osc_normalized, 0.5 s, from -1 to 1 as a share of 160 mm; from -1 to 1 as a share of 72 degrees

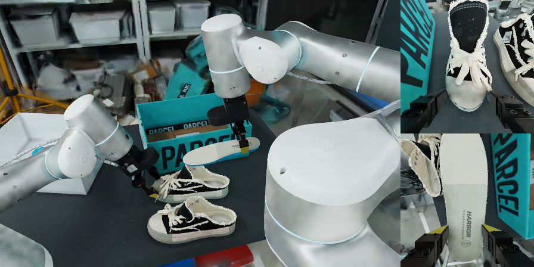R 650 -288 213, -6 -21 -97, 99 -14 -3, 56. L 702 -11 37, -8 -50 -86, -99 16 0, 77. Camera 1 4 761, 79 -19 -59, -23 -97 0

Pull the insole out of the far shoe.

[-0.136, 0.510, 0.216, 0.478, -0.041, 0.023, 0.63, 0.007, 0.017, 0.055, 0.000, 0.000, 0.004, -1.00]
